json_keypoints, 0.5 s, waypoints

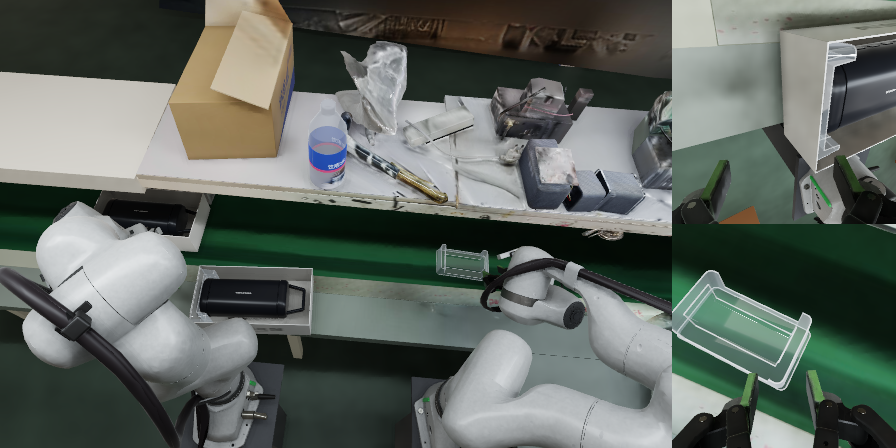R 396 -448 76, 64 22 -74, 42 -90 9, 47. L 227 510 135, -13 -43 -89, 6 -90 42, 91. Camera -182 6 1225, 52 4 -85, 9 -100 1
{"right": {"points": [319.6, -474.6, 164.7, 382.1, -417.1, 73.5, 410.3, -478.0, 79.4]}, "left": {"points": [242.6, 560.8, 242.5, 230.0, 459.4, 158.6, 223.9, 559.6, 111.7]}}

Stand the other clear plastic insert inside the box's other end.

{"right": {"points": [325.3, -470.8, 144.6, 390.2, -410.8, 55.7, 419.5, -476.5, 62.1]}, "left": {"points": [242.8, 560.8, 242.5, 230.3, 459.3, 158.7, 224.1, 559.5, 111.6]}}
